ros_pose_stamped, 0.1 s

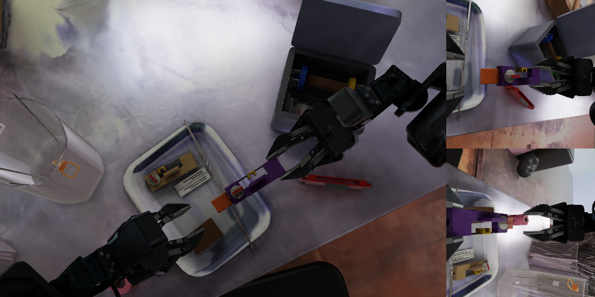R 321 -104 148, -28 87 -41, 95 30 -2, 30. L 268 65 163, 24 -75 -62, -95 -31 1, 34. Camera 206 25 1006, 19 -5 -98, -26 -97 0
right_pose: {position: {x: 0.3214, y: -0.1035, z: 0.1478}, orientation: {x: -0.503, y: -0.674, z: -0.314, w: 0.441}}
right_gripper: {position: 0.0302}
left_pose: {position: {x: 0.2684, y: 0.0654, z: 0.1631}, orientation: {x: 0.728, y: -0.528, z: 0.351, w: 0.261}}
left_gripper: {position: 0.0344}

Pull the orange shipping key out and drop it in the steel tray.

right_pose: {position: {x: 0.3213, y: -0.1035, z: 0.1476}, orientation: {x: -0.503, y: -0.674, z: -0.314, w: 0.441}}
right_gripper: {position: 0.0000}
left_pose: {position: {x: 0.2727, y: 0.0567, z: 0.1640}, orientation: {x: 0.722, y: -0.530, z: 0.357, w: 0.265}}
left_gripper: {position: 0.0339}
